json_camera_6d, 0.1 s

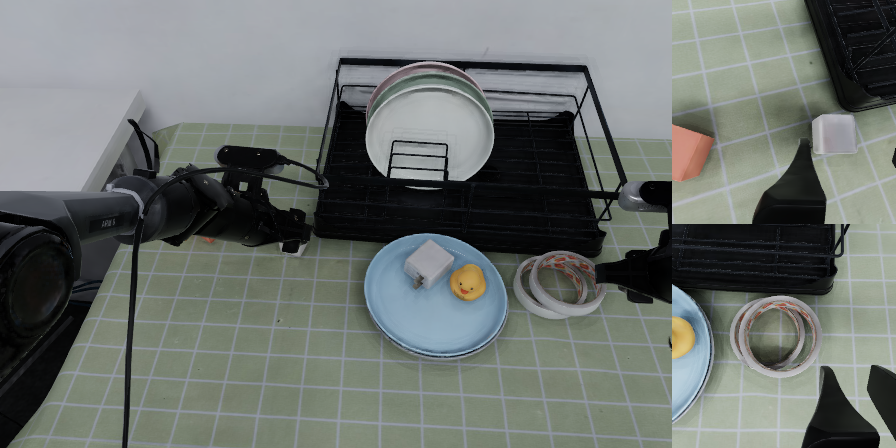R 346 63 611, 5 19 98, 100 2 -5, 29. L -75 8 738, 35 14 92, 91 16 -37, 62. Camera 615, -4 -66 -75
{"right": {"position": [0.346, 0.063, 0.611], "rotation": [0.029, -0.982, 0.187, 0.998, 0.020, -0.053], "gripper": 0.029}, "left": {"position": [-0.075, 0.008, 0.738], "rotation": [0.200, -0.977, 0.071, 0.913, 0.160, -0.374], "gripper": 0.062}}

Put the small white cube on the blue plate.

{"right": {"position": [0.346, 0.063, 0.611], "rotation": [0.029, -0.982, 0.188, 0.998, 0.019, -0.053], "gripper": 0.031}, "left": {"position": [-0.076, 0.009, 0.739], "rotation": [0.198, -0.977, 0.072, 0.915, 0.158, -0.371], "gripper": 0.062}}
